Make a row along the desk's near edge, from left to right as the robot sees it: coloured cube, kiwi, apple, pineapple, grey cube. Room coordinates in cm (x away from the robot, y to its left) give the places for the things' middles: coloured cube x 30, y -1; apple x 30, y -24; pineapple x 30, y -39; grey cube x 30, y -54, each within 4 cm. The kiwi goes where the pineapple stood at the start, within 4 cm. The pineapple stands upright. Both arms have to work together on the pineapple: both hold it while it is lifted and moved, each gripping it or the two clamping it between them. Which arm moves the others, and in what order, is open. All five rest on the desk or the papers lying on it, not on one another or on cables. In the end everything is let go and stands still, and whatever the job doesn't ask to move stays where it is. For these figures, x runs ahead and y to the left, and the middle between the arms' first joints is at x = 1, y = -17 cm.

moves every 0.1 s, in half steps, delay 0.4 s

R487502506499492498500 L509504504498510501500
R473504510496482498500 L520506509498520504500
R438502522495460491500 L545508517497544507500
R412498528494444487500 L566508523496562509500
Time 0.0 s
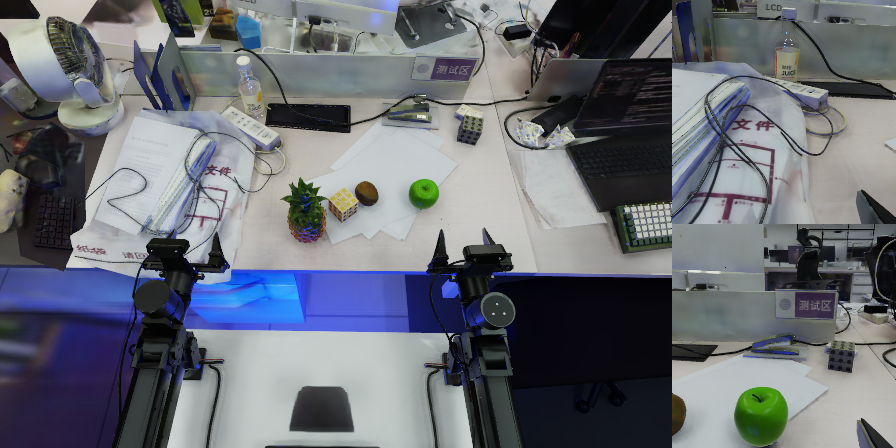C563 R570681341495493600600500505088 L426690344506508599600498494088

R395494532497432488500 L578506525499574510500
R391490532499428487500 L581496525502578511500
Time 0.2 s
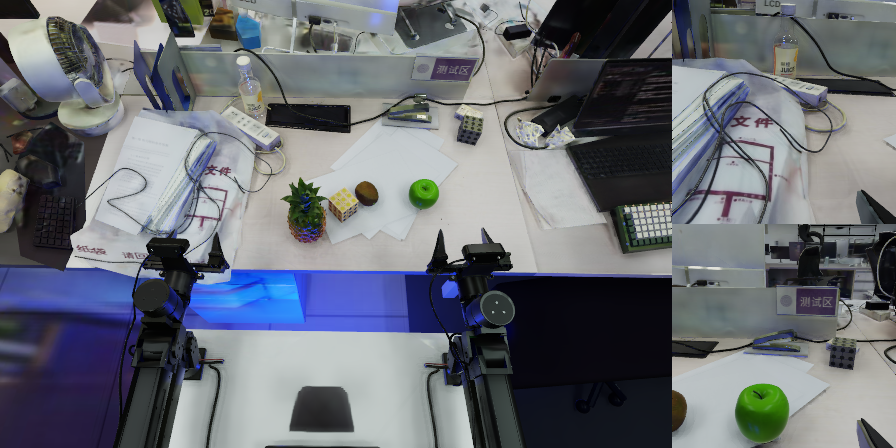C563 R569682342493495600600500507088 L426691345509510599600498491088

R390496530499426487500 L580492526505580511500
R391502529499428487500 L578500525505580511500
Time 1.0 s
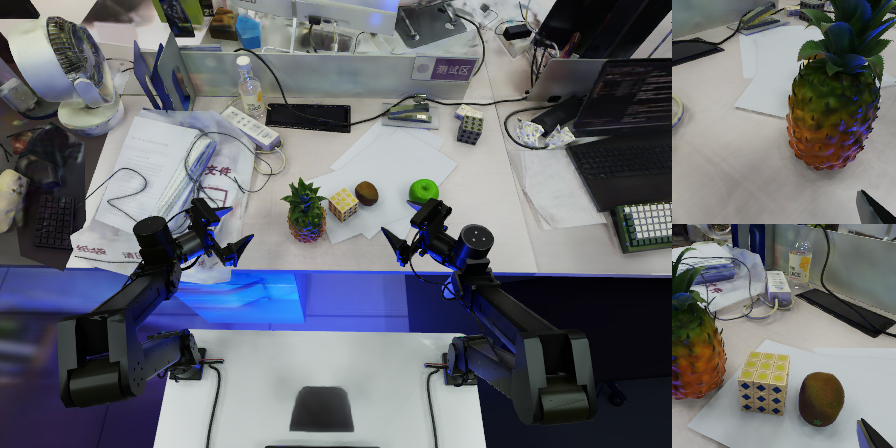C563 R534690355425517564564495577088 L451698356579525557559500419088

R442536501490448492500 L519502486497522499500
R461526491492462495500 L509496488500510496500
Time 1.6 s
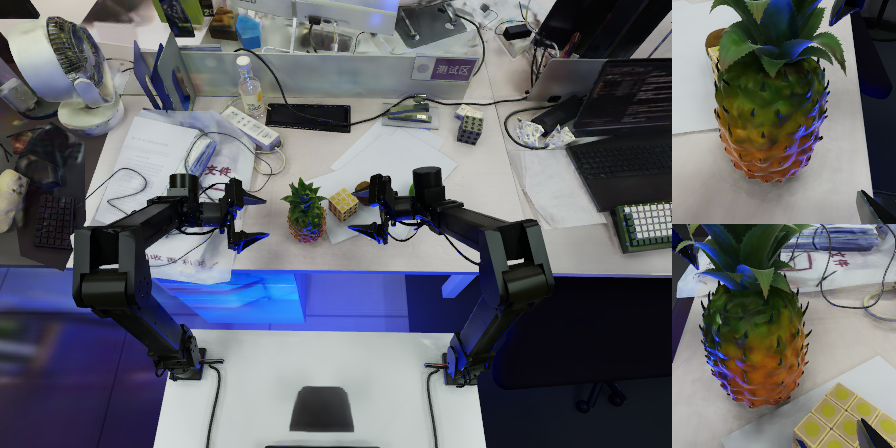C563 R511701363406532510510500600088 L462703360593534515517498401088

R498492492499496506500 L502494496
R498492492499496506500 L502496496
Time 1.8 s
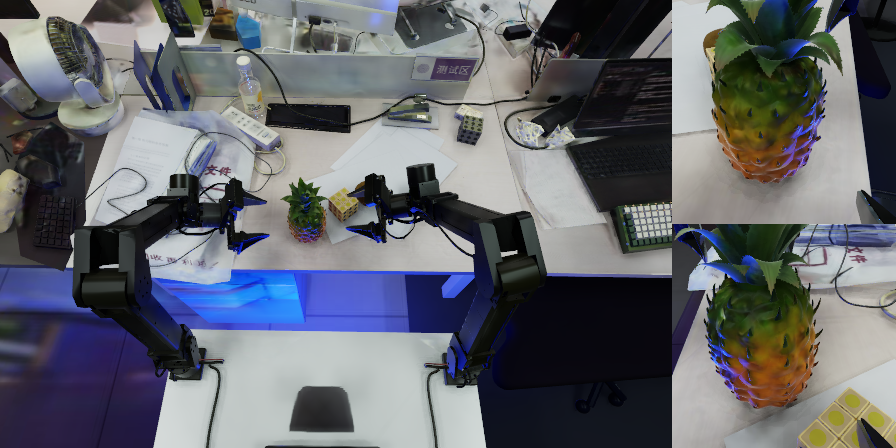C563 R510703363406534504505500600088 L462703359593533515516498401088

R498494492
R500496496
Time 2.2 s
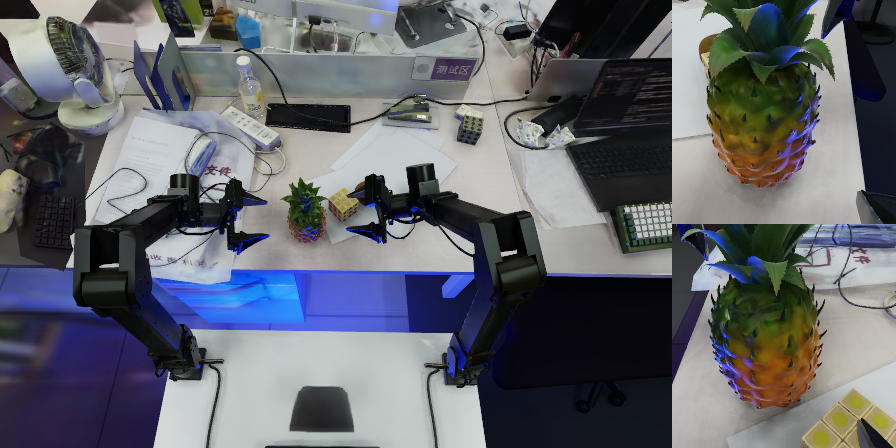C563 R510702362406533503504501600088 L463702359594532513515498401088

hold
hold
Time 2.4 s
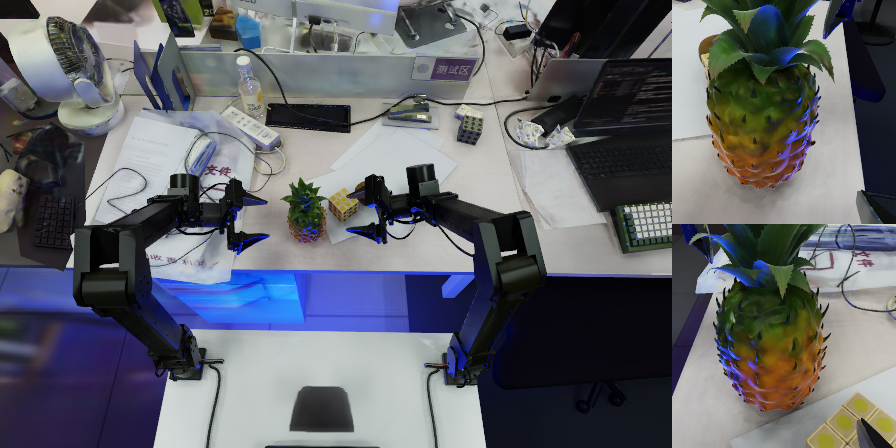C563 R510702362405532503503501600088 L463702359594532513515498401088

hold
hold
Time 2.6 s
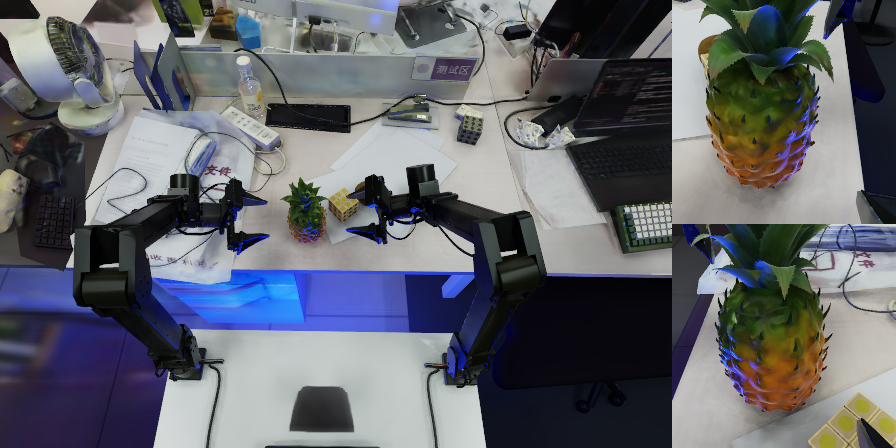C563 R510702362405532502503501600088 L463702359594532513515498401088

hold
R482504502 L515502505
R464506503 L529506508
R436514507 L553512517
R418524513 L570520525
R421526513500506496500 L567522525501494502500
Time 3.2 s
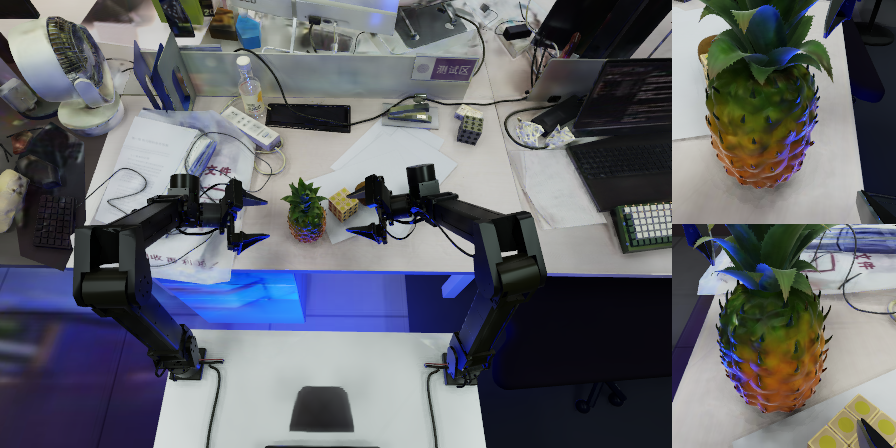C563 R509701361405531502502501600088 L464702359594531513514498401088

R432522516501506497500 L554520523501492502500
R451518516501506497500 L539516521501494502500
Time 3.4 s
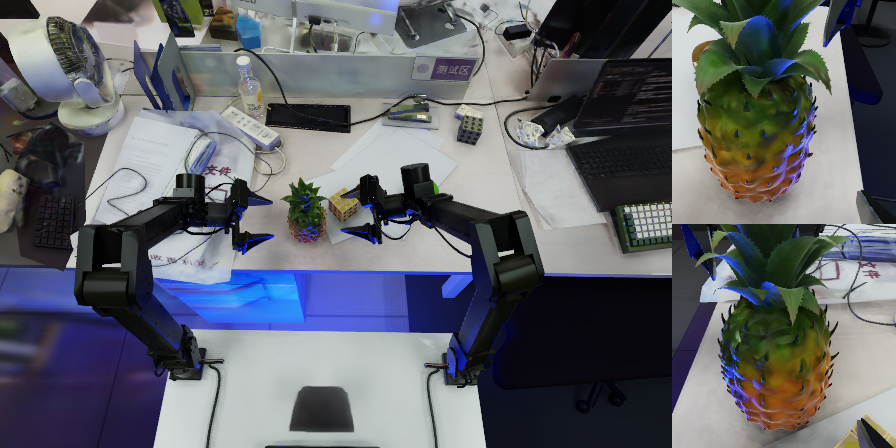C563 R503702361405530500501500600088 L469702359595530511512498401088

R462518514501506497500 L530512519501494502500
R480512513501506497500 L516508514501494502500
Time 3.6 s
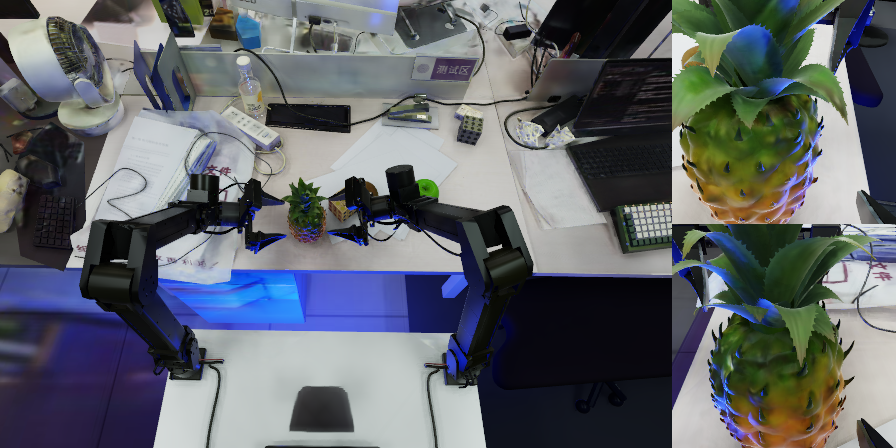C563 R497704361405531500500501600088 L475704360595531510512498401088

R493508511 L505502511501494502500
R499504510 L497502511
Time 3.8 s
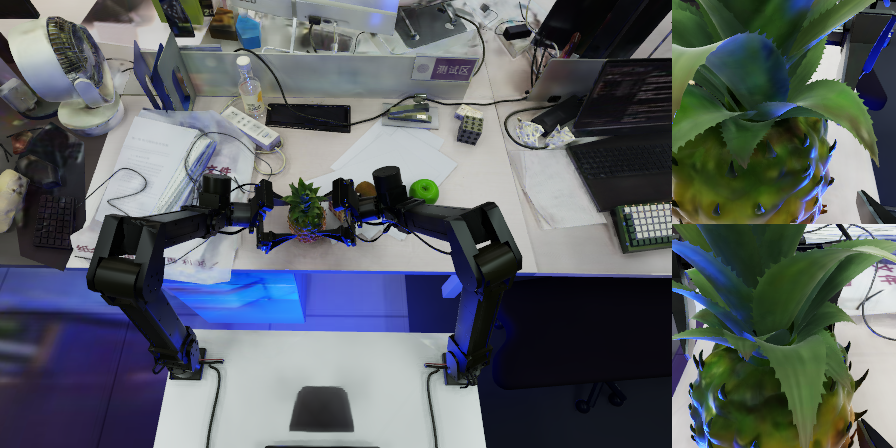C563 R489706361405531500500501600088 L481706361595531511512498401088

R499504510 L496504509
R499506510 L496504509
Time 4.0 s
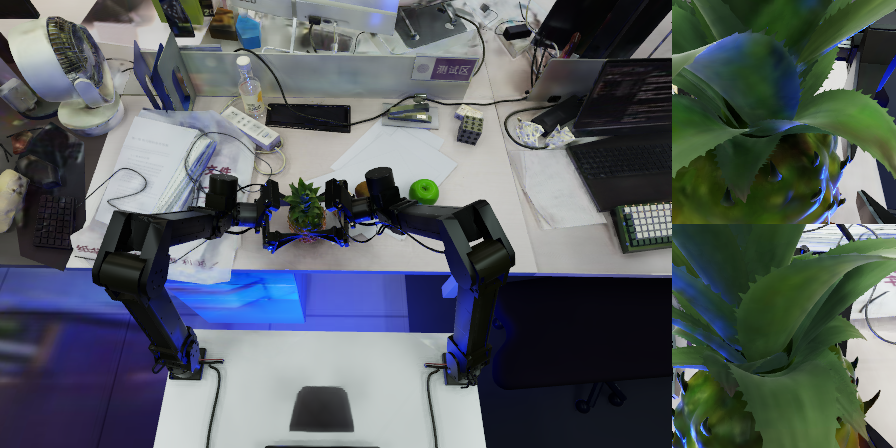C563 R487706361405531500501502600088 L482707361595531511512497401088

R500504507 L498504508
R499504503 L499502506
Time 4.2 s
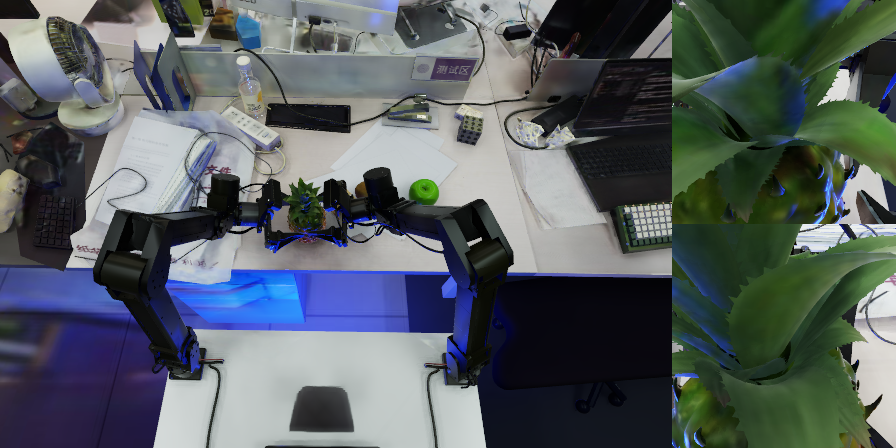C563 R487707361405531500501502600088 L483707362595531511513497401088

L498502504
hold
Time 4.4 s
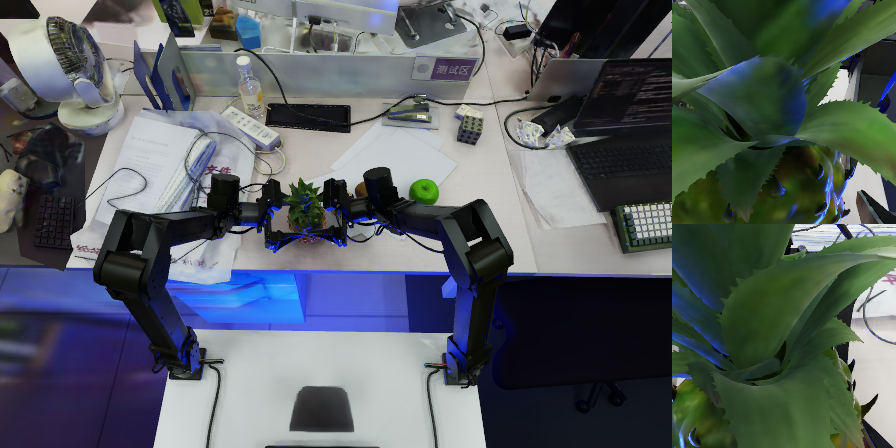C563 R487707362405531501502501600088 L483707362594531511513497401088

hold
hold
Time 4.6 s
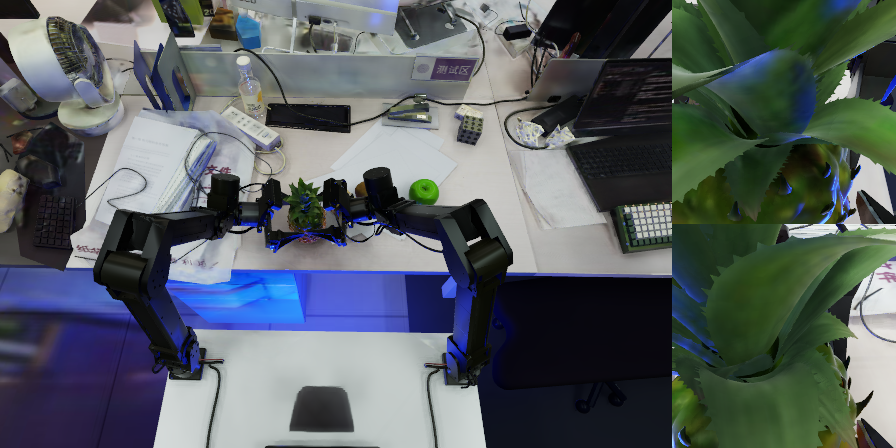C563 R487707363405532502503501600088 L483707362594531512514497401088

R500500500500500500460 L500500500500500500460
R500500500500500500460 L500500500500500500460
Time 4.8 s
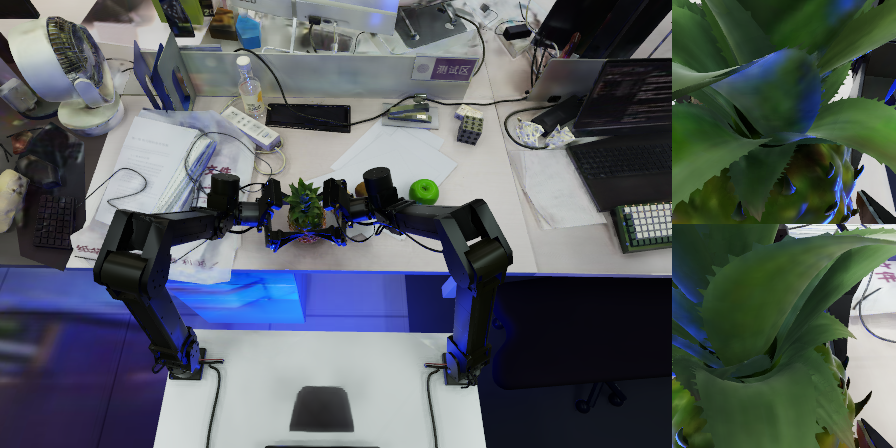C563 R487707363405532502503501600088 L483707362594532513514498401088

R500500500500500500460 L500500500500500500460
R503498501500500500460 L500500500500500500460
R501498502500500500460 L500498500500500500460
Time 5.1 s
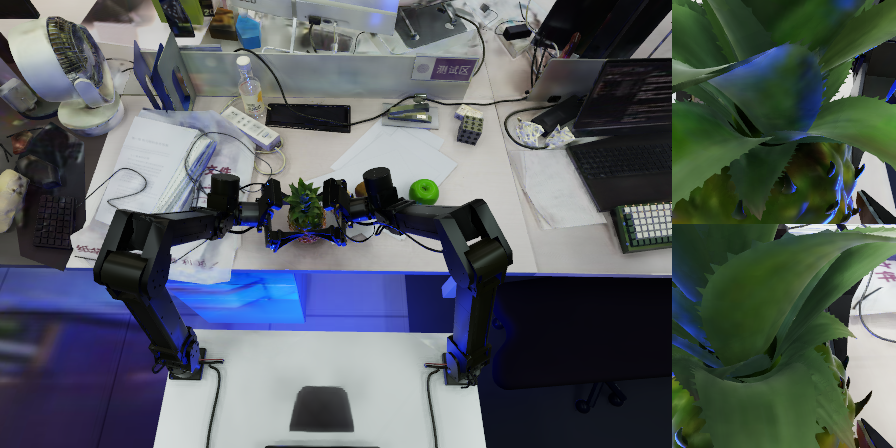C563 R487707363405532502503501600079 L483707362594532513514498401078

R500500500500500500460 L500500500500500500460
hold
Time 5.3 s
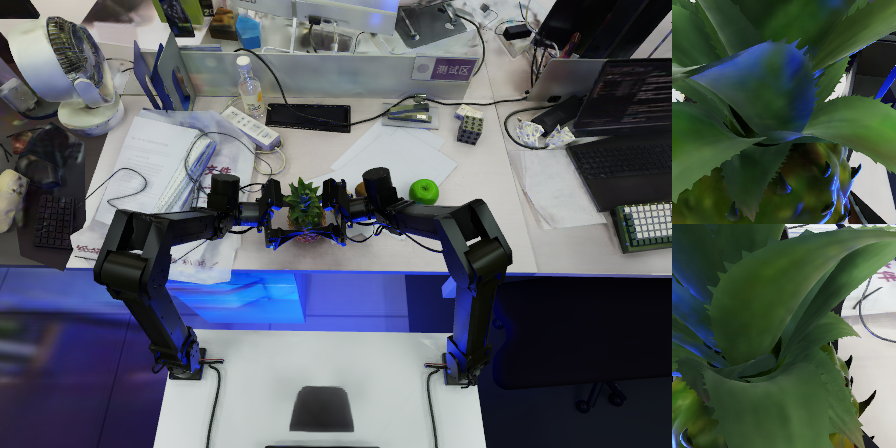C563 R487707363405532503503501600077 L483707362594532513514497401076

hold
hold
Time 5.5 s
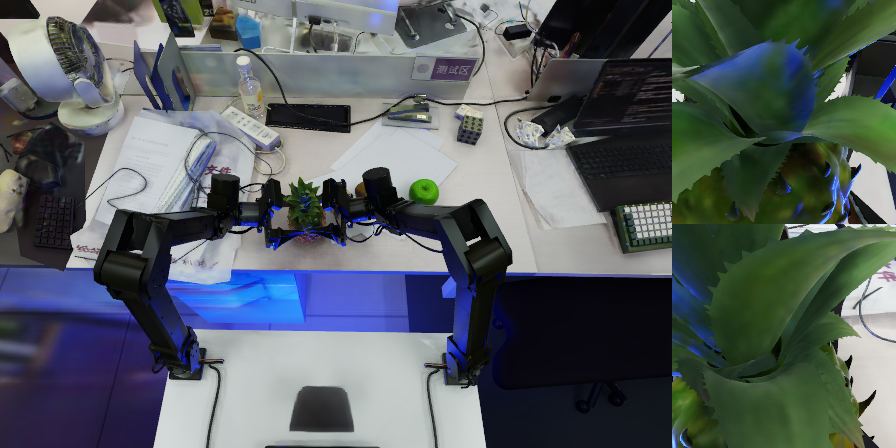C563 R487707363405532503503501600077 L483707362594532513514497401076

hold
R500492500 L500492500
R502484499 L500484500
R505466497 L505466497
R509450492 L509450495
R531450474501504502490 L531450478503506501490
R551458457500510500490 L551458461501510502490
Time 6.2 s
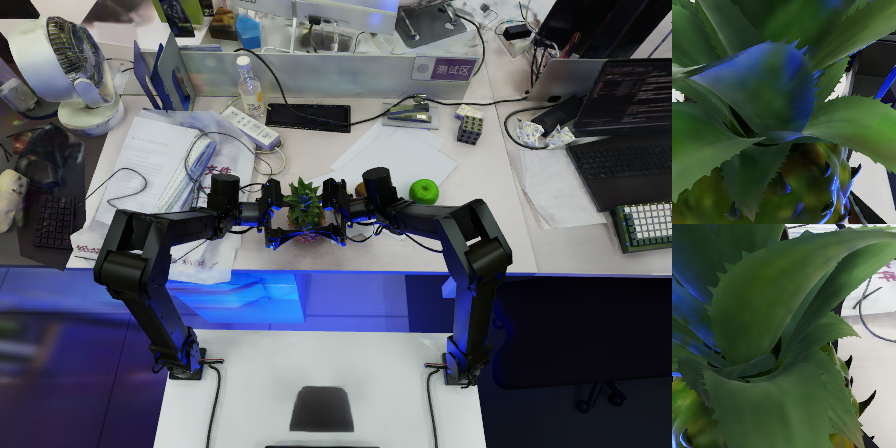C563 R487707363405532502503501600077 L483707362594532513515497401076

R572478442498516501490 L571476447498516501490
R582490435498518501490 L582490443498518501490
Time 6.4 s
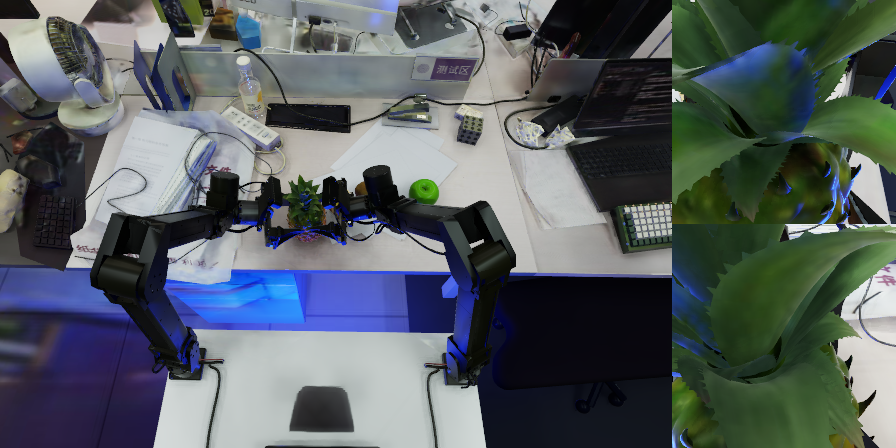C563 R487704362405532502503502600077 L483704362594532513514497401076

R593496445501520502490 L593496452500520500490
R599496458501520502490 L600496464502520499490
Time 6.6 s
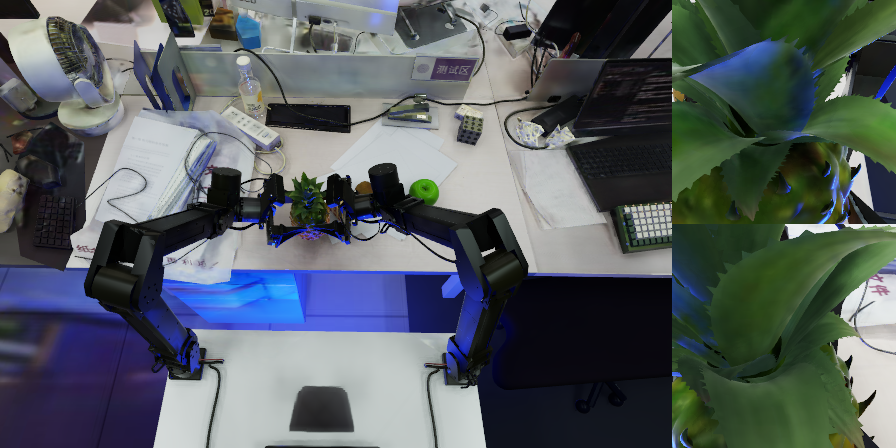C563 R492698358406532506507501600077 L488698358594532510511498401076

R603496477501520502490 L604496483502520499490
R606498489501518502490 L607496495502520499490
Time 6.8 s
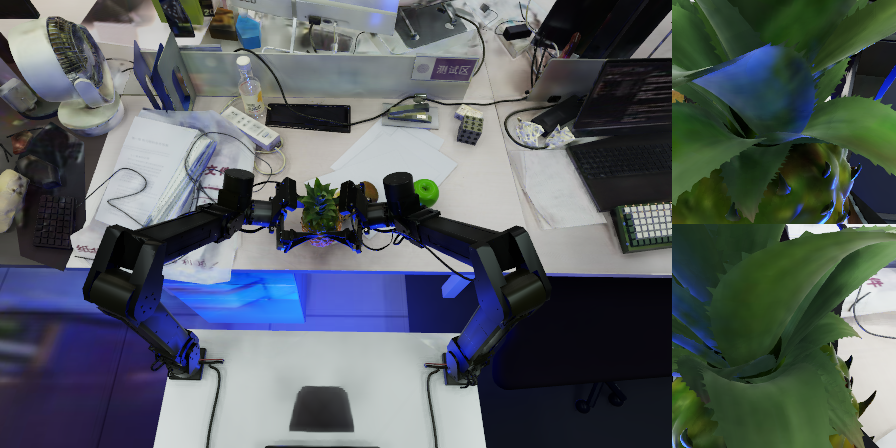C563 R498697354406533511512502599077 L494697354595532505506497400076

R607500498501518502490 L608498504500520500490
R608500500500518500490 L606502508498520501490
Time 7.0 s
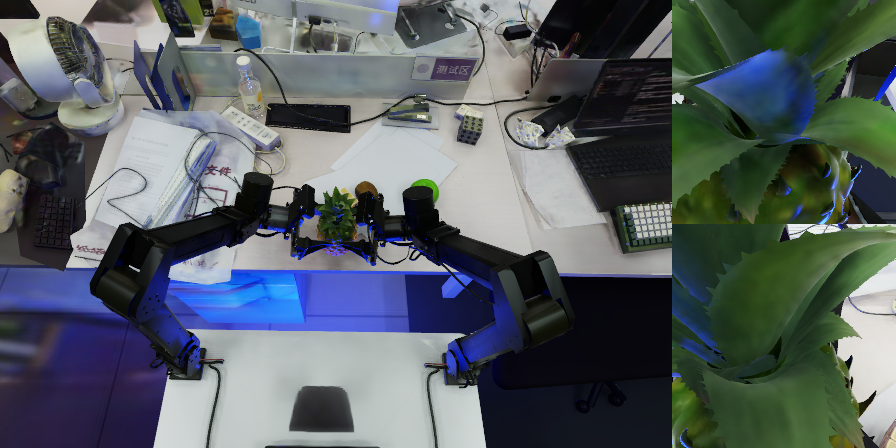C563 R510697348407533519521501598077 L506697348595532496496497400076

R606500501500518500490 L606502508498520501490
R603502500500518500490 L606502508499520503490
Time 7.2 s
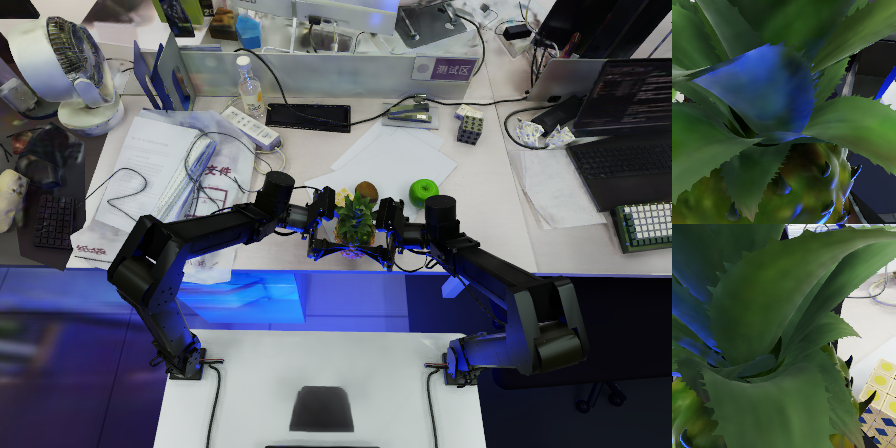C563 R518697347409532525526501596077 L514697348594532491491498400076

R593502499501516502490 L594504508499518503490
R582504496501512502490 L583506505498516504490
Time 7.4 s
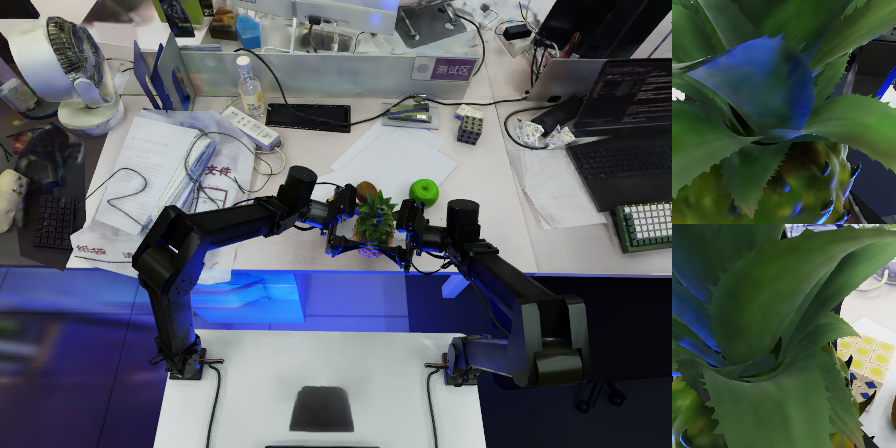C563 R532697348411532533535501594077 L528697349593531483482498402076

R549524496499506503490 L551528504498508504490
R522542494 L523546500
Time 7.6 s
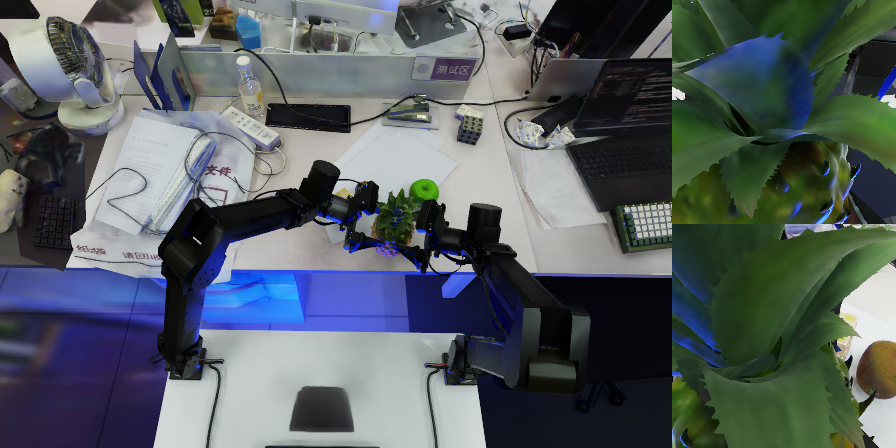C563 R540697348413532538540501592077 L536697350592531478477498403076

R505540497 L506546499
R499528498 L503534501
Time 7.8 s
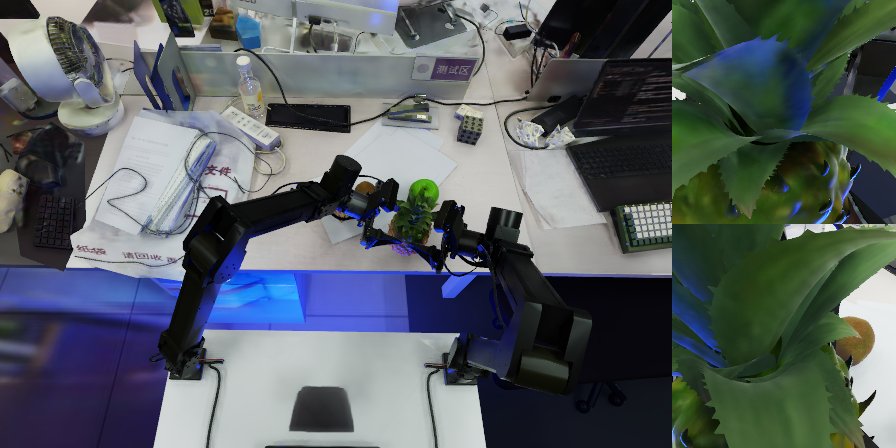C563 R551697349417533545548501588077 L548697351590531471470498405076

R497518499506498501490 L501524502
R497514499 L500520500
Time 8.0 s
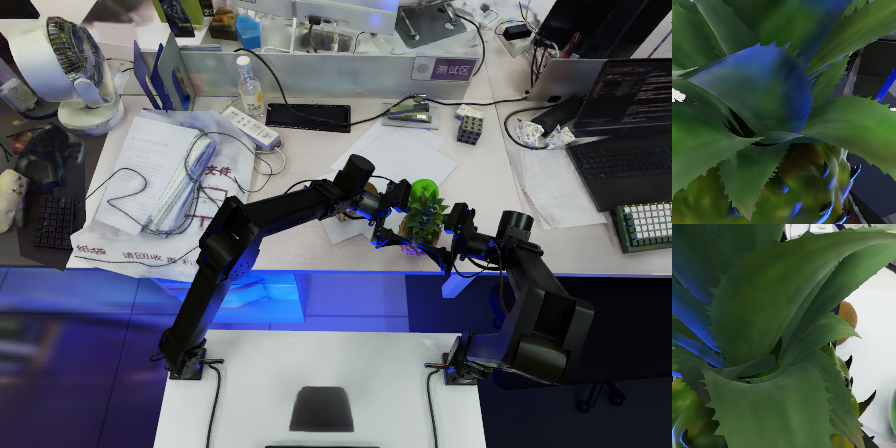C563 R554702349417533545549502587077 L550702350589532469469497405076

R496506498 L498512501
R496500498 L498504501
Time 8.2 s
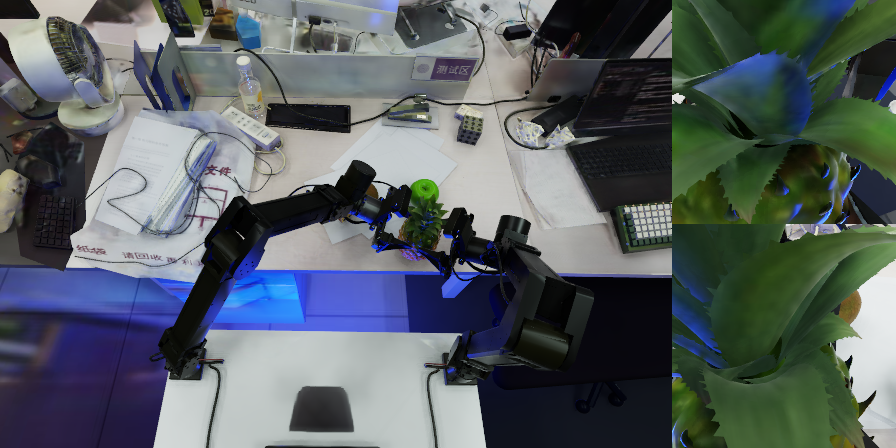C563 R555705349417534545548502587077 L551705350589533469469497405076

R496498498 L497504499
R496500498 L499504498
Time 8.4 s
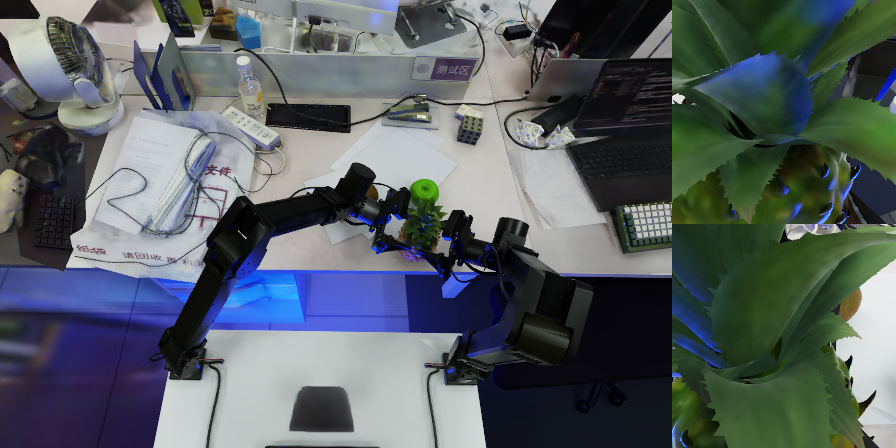C563 R555707349417534545549501587077 L551707350590532469469497405076

R496500498 L499504498
R496500498 L497504499
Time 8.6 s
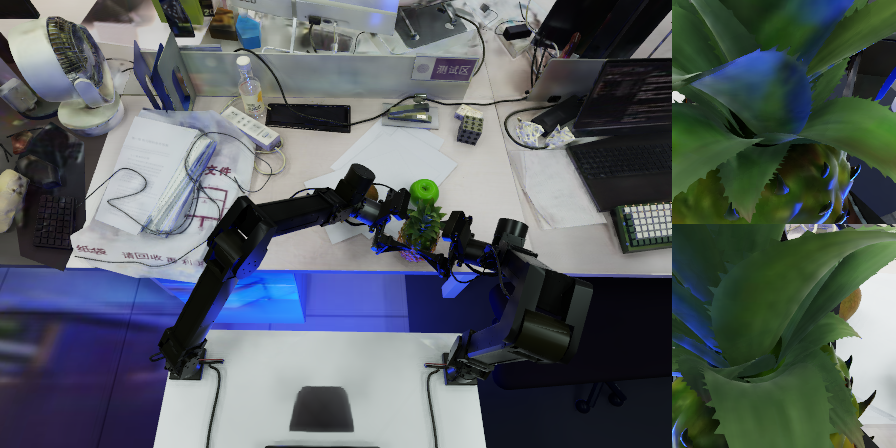C563 R555707349417533546549501587077 L551707350590532470469498405076

R498500497 L499504498
L499504498
R498498497 L499504498
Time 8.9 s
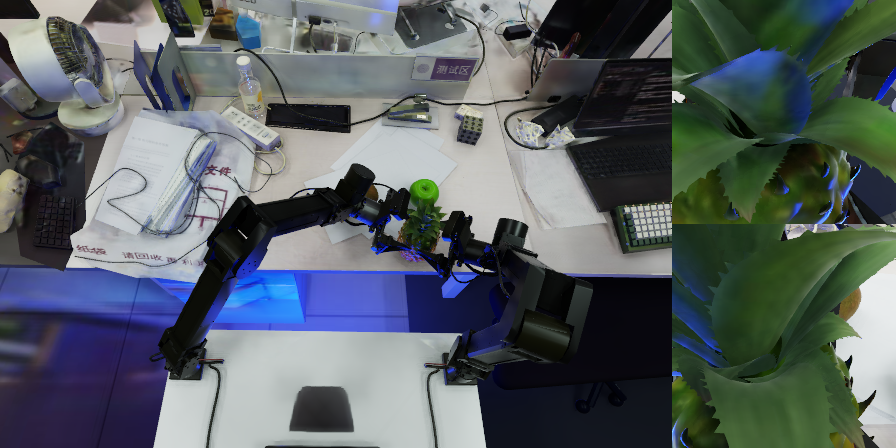C563 R555707349417533546548500587077 L551707350590532470469498405076

R498498497 L499504498
hold
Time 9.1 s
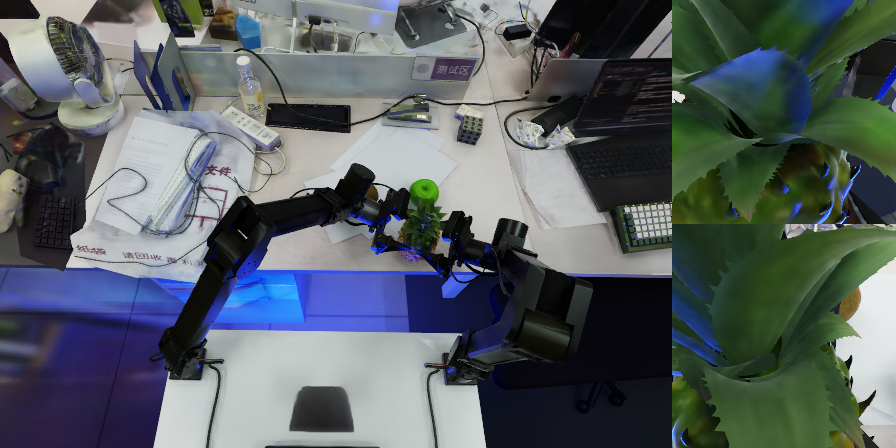C563 R555707349417533546548500587077 L551707350590532470469498405076

hold
hold
R497500499499498503514 L500502500498502501514
